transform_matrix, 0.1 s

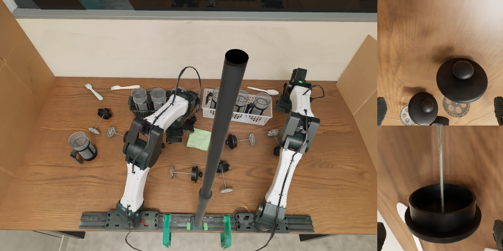R 571 -433 65, 43 -13 -89, -82 36 -45, 92. L 348 134 105, 2 39 -92, -97 -20 -10, 92. Camera -153 43 979, 53 0 -85, 2 -100 1
right matrix: -0.377 -0.820 0.430 0.571 -0.925 0.355 -0.132 -0.433 -0.044 -0.448 -0.893 0.065; gripper: 0.092
left matrix: 0.227 -0.974 0.017 0.348 -0.900 -0.203 0.386 0.134 -0.372 -0.103 -0.922 0.105; gripper: 0.092

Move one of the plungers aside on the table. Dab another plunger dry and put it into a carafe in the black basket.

right matrix: -0.351 -0.828 0.436 0.582 -0.935 0.330 -0.126 -0.433 -0.040 -0.453 -0.891 0.041
left matrix: 0.267 -0.963 0.029 0.319 -0.898 -0.238 0.371 0.157 -0.350 -0.125 -0.928 0.110
